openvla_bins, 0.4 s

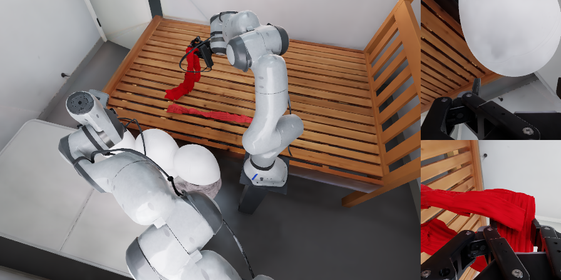R -115 -544 1322, -81 -15 57, -37 -63 -69, 38. L -455 -65 921, -30 11 95, -80 52 -31, 87. Camera 1290, 0 -51 -86

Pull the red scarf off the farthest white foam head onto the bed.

183 160 157 124 134 121 0 128 128 128 128 128 128 254
